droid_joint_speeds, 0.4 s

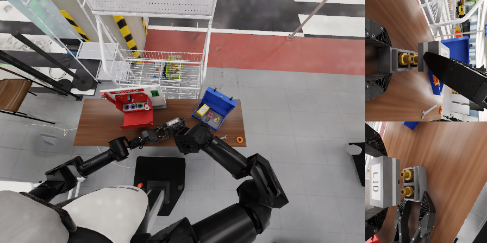R joints -45 -66 62 -122 78 -48 42, 418 -191 135, 44 22 -87, -45 89 0, 83. L joints -16 22 -64 -88 22 5 -5, 395 -168 56, 45 -84 -31, -88 -47 -1, 45. Camera 240 -253 854, 26 0 -97, 2 -100 0

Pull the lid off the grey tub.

[-0.14, 0.19, -0.04, 0.34, -0.21, -0.01, 0.20, 0.58, 0.02, 0.06, 0.00, -0.09, 0.01, 0.01, 0.01, 0.37]
